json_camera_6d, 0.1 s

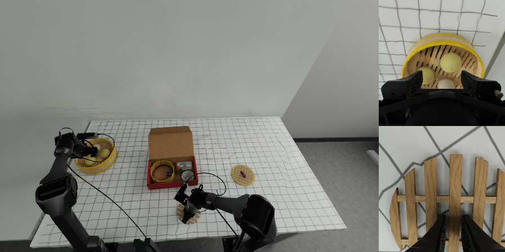R -1 425 831, -14 62 77, 49 -63 60, 14. L -554 164 915, -9 47 88, -99 5 -13, 71. Camera 910, 2 -68 -73
{"right": {"position": [-0.001, 0.425, 0.831], "rotation": [-0.857, -0.466, 0.219, 0.495, -0.628, 0.601], "gripper": 0.014}, "left": {"position": [-0.554, 0.164, 0.915], "rotation": [0.107, 0.880, -0.463, -0.990, 0.052, -0.131], "gripper": 0.071}}

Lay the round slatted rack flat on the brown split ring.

{"right": {"position": [0.000, 0.427, 0.833], "rotation": [-0.854, -0.467, 0.228, 0.501, -0.626, 0.598], "gripper": 0.014}, "left": {"position": [-0.584, 0.170, 0.940], "rotation": [0.205, 0.866, -0.456, -0.973, 0.132, -0.188], "gripper": 0.072}}
